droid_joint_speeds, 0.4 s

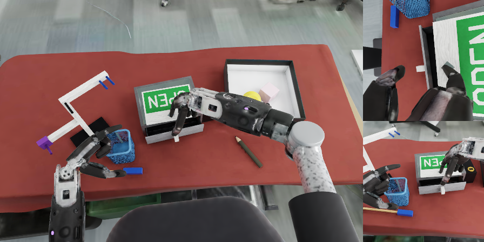R joints -80 -29 77 -61 -24 42 36, 439 -30 96, -23 35 -91, 96 -5 -26, 67, tips 20 -5 141, 24 84 146, 4 36 88, -12 31 84, -31 31 83. L joints -15 7 5 -96 -4 -11 -51, 346 119 174, -8 -100 5, 89 -5 45, 103, tips 10 -22 135, 11 109 141, 15 37 84, 30 31 80, 47 27 75. Camera 98 -6 766, 46 -7 -89, -16 -99 -1

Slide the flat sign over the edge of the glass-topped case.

[0.00, -0.09, 0.07, -0.20, -0.15, 0.08, -0.14, 0.29, 0.000, 0.000, 0.000, 0.000, 0.000, 0.000, 0.000, 0.000, 0.000, 0.000, 0.000, 0.000, 0.000, 0.000, 0.000, 0.00, 0.00, 0.00, 0.00, 0.00, 0.00, 0.00, 0.00, 0.000, 0.000, 0.000, 0.000, 0.000, 0.000, 0.000, 0.000, 0.000, 0.000, 0.000, 0.000, 0.000, 0.000, 0.000]
